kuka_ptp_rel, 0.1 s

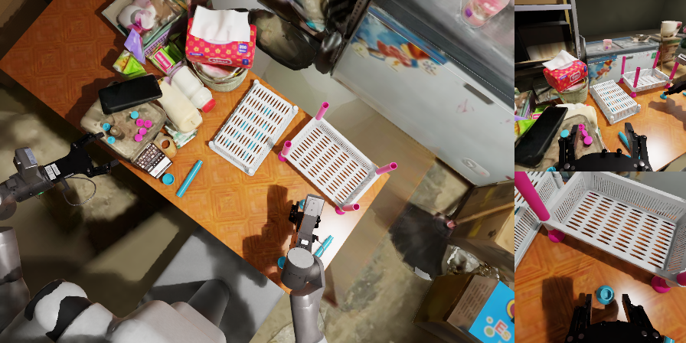R joints 19 24 -44 -102 59 53 -43, 466 -56 57, 59 21 -78, 35 -94 1, 46. L joints 50 16 -70 -123 -39 20 -65, 263 436 295, 89 -37 -25, -38 -92 0, 70. Camera 346 38 1150, 11 8 -99, 60 -80 0

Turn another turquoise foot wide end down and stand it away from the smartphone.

R: PTP_REL {A1 -0.14, A2 -0.06, A3 0.23, A4 -0.20, A5 -0.03, A6 0.15, A7 -0.01}
R: GRIP(46.6)
